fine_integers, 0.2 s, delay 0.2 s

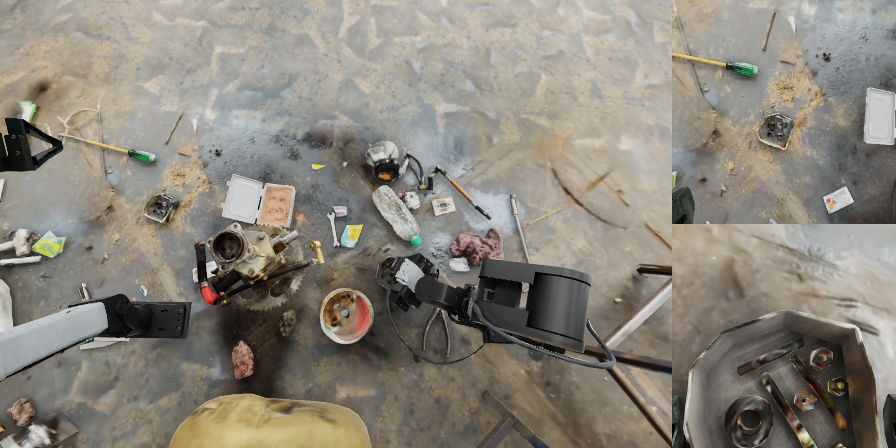R 116 -165 30, 36 56 -75, 86 -51 3, 98. L 274 485 440, 47 0 -88, 0 -100 0, 98. Camera 60 6 850, 24 0 -97, 2 -100 1
11581,-16470,3038,-23126,-13241,-8966,9780,27447,48499,44006,30460,-79,7673,9820

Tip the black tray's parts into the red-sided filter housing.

11746,-15729,2200,-23056,-13326,-8624,6924,27444,48497,44010,30459,-80,7673,9820
